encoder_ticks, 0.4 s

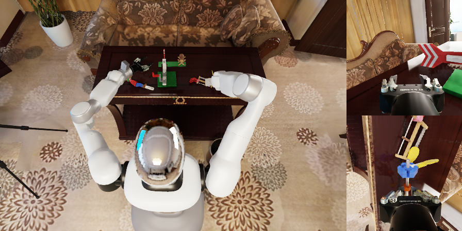R joints 68 72 -142 89 61 -24 -10, 678 -356 50, 59 -31 -74, 80 13 59, 20. L joints -12 -55 59 -47 -72 -7 24, 839 159 57, 76 -60 -23, -64 -75 -14, 63. Camera -162 -37 1054, 49 1 -87, 3 -100 1
2825,2869,438,3061,2741,1771,1938,20,1915,1421,2718,1510,1226,1972,2317,63

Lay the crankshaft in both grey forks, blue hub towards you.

2850,2871,435,3062,2738,1778,1918,0,1915,1421,2718,1510,1226,1972,2317,65
